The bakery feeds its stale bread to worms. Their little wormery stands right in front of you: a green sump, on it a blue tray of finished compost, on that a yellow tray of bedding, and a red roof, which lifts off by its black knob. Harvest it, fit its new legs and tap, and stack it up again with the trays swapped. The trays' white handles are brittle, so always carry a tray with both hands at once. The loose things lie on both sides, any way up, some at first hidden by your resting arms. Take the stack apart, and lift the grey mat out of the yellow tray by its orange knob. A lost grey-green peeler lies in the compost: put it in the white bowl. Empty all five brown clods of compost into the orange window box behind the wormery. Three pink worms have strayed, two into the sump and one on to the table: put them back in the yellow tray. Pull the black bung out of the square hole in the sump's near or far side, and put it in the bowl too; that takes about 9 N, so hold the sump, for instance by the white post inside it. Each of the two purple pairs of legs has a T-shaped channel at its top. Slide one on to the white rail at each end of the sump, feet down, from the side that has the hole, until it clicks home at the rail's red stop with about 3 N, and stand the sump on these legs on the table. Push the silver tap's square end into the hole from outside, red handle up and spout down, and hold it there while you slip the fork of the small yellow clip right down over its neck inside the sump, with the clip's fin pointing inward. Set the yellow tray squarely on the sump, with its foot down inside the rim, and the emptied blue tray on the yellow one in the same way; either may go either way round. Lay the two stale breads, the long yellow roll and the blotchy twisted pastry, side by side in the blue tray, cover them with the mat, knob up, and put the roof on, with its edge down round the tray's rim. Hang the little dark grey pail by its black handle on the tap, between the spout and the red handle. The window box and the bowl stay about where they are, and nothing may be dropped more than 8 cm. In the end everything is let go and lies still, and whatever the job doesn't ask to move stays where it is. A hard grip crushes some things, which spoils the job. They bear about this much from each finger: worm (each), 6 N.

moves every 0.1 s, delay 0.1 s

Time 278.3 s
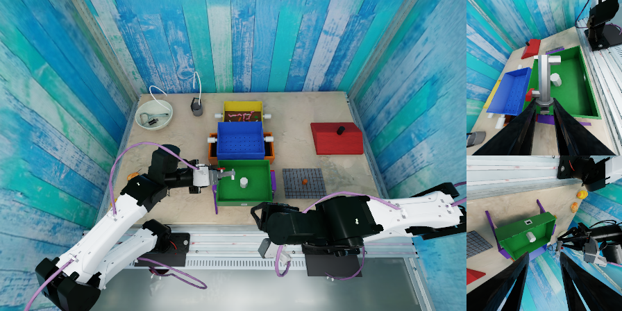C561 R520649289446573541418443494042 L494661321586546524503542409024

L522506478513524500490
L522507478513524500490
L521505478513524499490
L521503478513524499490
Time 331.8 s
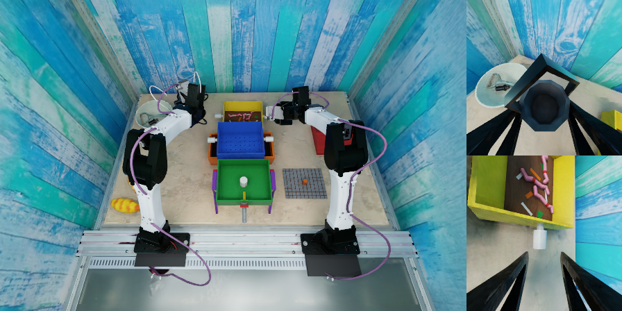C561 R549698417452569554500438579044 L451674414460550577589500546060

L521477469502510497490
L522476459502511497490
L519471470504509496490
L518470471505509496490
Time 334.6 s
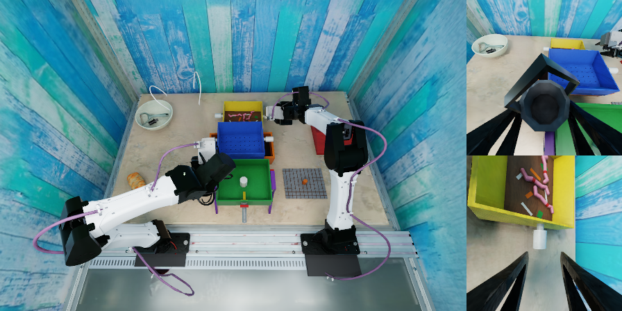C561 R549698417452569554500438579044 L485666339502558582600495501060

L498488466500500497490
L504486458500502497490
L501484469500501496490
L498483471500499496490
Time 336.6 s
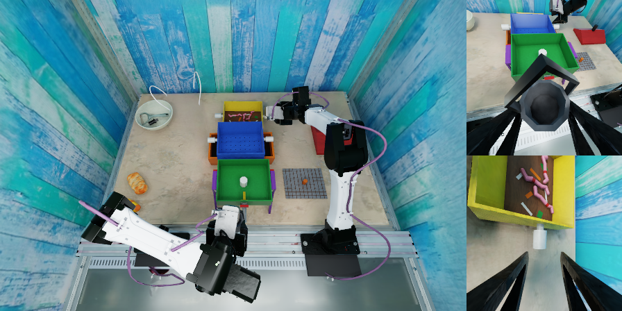C561 R549697417452569554500438579044 L505663282526563573597486478060

L492518484498502505490
L494526481499504505490
L495538484498505506490
L496544491497505504490
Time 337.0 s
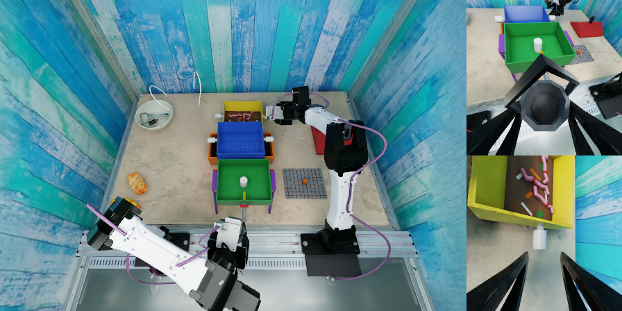C561 R549697417452569554500438579044 L505669277527564572596489474060

L496545496497505503490
L498545496497506502490
L500541496496507502490
L501531496496506502490
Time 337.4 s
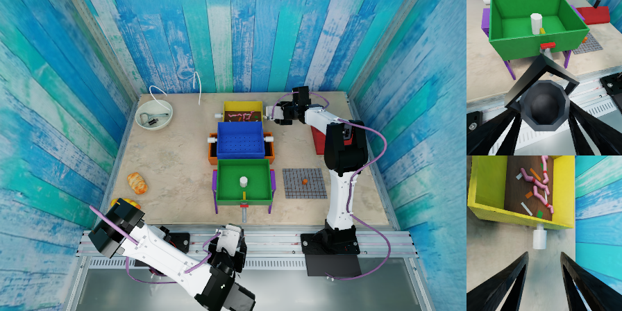C561 R549697417452569554500438579044 L503684277528565571595490471060

L508522498497504502490
L514516499498503502490
L514514502499502503490
L510511504499502503490
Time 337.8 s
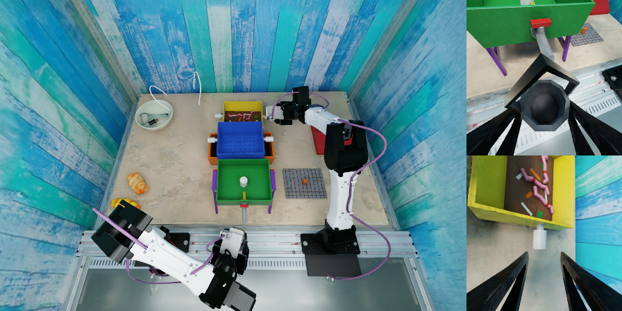C561 R549697417452569554500438579044 L507690276530566569594489469060

L508507504499502503490
L507506503499502503490
L505506503500502503490
L505506503500502503490
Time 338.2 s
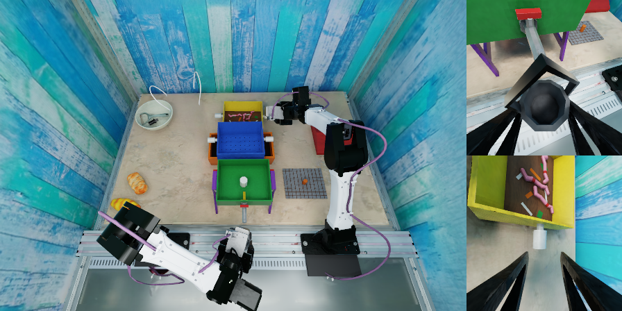C561 R549697417452569554500438579044 L510693277531566568594489468060

L504504503500501503490
L503504504500501503490
L503503504500501503490
L502501503
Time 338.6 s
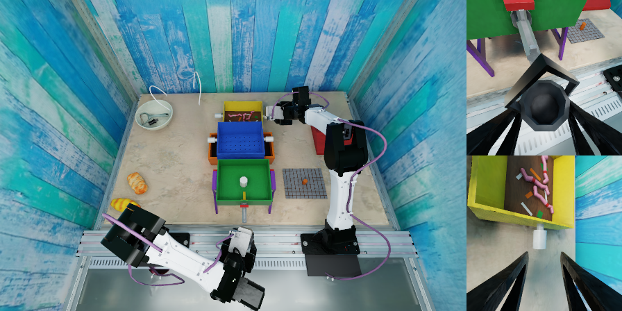C561 R549697417452569554500438579044 L512694277531566568594489468060

L500500502
L499499502500501503490
L498499502500501503490
L498499502500501503490
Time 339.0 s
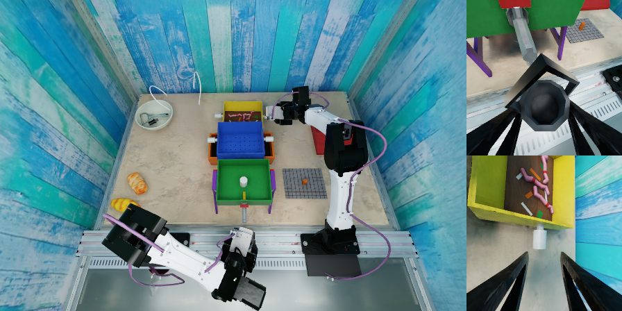C561 R549697417452569554500438579044 L513695277531566568594489468060

L498498502500501503490
L498498502
L498498501
L498498500
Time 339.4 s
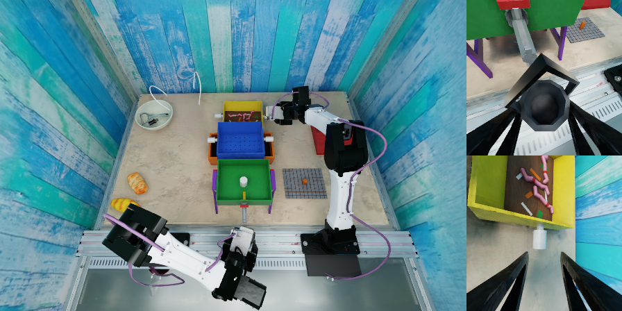C561 R549697417452569554500438579044 L513695278531567568594490467060

L499498500
L499498500
L499498500
L499497501
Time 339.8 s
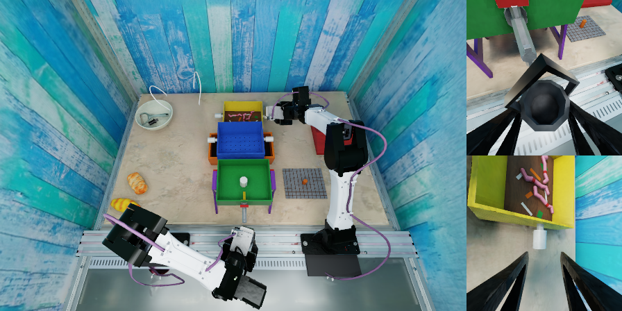C561 R549697417452569554500438579044 L513695277530567568594491467060

L499498501
L499498501
L499498500
hold
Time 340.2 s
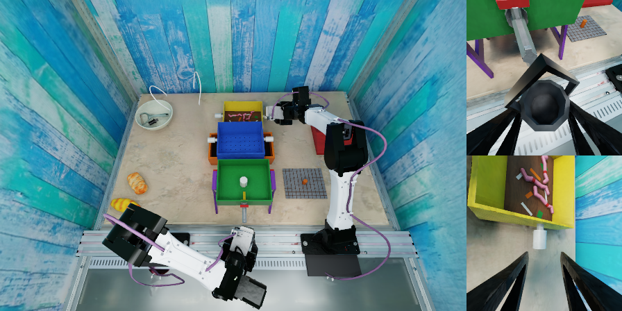C561 R549697417452569554500438579044 L512695278530567568594492467060

hold
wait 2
L500499504500499499490
L499499509501498499490
L499500515
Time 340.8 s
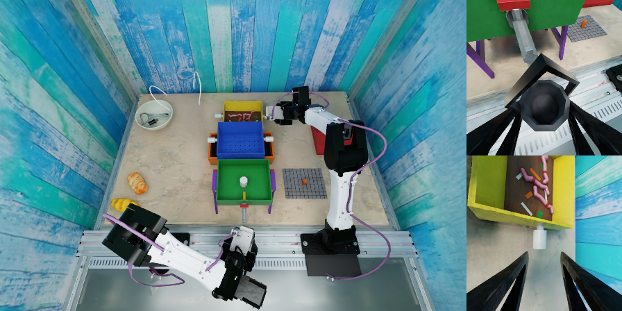C561 R549697417452569554500438579044 L512694278529567568594491468060

L499501519
L499502521
L500504522
L502505521
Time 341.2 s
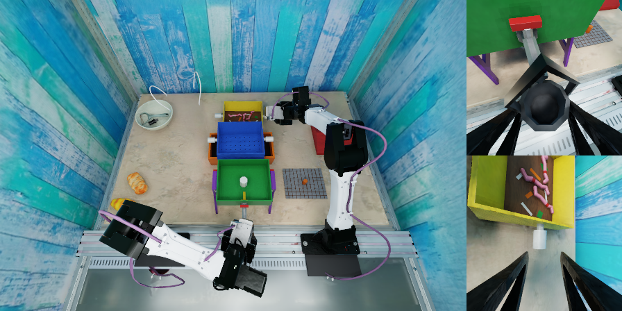C561 R549697417452569554500438579044 L511693285527567569595493470060

L504505520
L505505513
L505506511500502497490
L505508509500502497490
